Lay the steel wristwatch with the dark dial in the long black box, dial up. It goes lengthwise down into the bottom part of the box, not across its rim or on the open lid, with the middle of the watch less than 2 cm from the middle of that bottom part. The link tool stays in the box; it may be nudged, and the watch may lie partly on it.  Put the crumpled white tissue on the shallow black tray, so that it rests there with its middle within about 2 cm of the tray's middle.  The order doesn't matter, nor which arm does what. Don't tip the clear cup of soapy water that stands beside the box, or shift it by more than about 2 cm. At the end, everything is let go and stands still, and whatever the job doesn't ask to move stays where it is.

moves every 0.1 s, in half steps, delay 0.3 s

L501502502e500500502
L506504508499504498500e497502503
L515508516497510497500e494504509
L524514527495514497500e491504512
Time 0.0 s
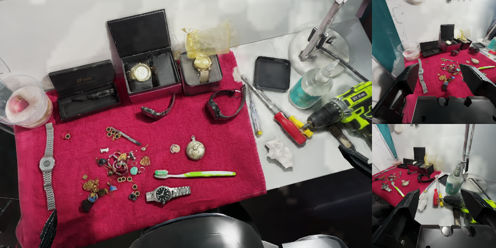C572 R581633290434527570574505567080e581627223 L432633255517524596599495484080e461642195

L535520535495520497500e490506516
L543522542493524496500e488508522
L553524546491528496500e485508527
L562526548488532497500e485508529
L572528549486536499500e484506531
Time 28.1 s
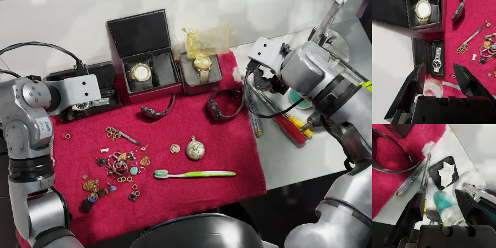C572 R551650325504595532555471578057e568598277 L444645311520591537524532408054e440621250

hold
hold
hold
hold
hold
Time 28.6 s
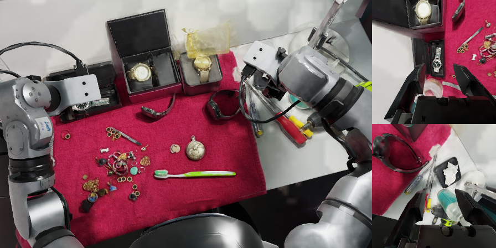C572 R550648323503595532555472578057e569597277 L444645311520591537524532408054e440621250

hold
hold
hold
hold
hold
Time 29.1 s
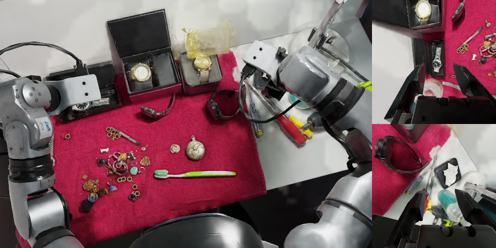C572 R549648323502595532556472578057e569597276 L444645311520591537524532408054e440621250

hold
hold
hold
hold
hold
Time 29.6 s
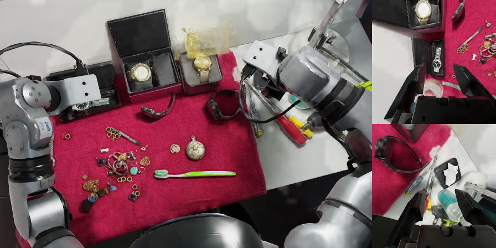C572 R549648323502595532556472578057e569597276 L444645311520591537524532408054e440621250

hold
hold
hold
hold
hold
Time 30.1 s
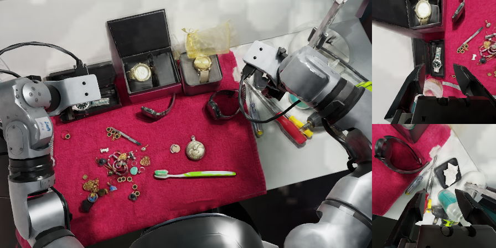C572 R550648323502595532556472578057e569597276 L444645311520591537524532408054e440621250

done
